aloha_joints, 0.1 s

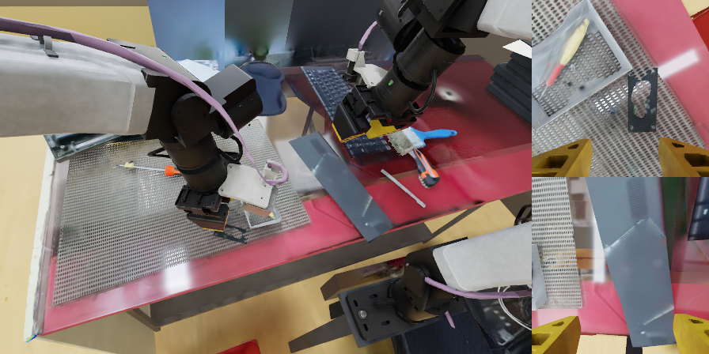R joints 1 80 67 -68 -6 -4, 263 -320 151, 16 10 -98, 10 -99 -8, 60. L joints -60 122 98 -54 11 57, 205 -69 67, -6 -27 -96, -89 45 -7, 43. Camera -21 -29 463, 55 -25 -79, -26 -96 13
[-1.043, 2.138, 1.708, -0.938, 0.183, 0.991, 0.46, 0.012, 1.393, 1.166, -1.182, -0.098, -0.068, 0.63]

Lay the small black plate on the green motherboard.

[-1.036, 2.175, 1.684, -0.956, 0.214, 1.002, 0.47, 0.012, 1.393, 1.166, -1.182, -0.098, -0.068, 0.64]
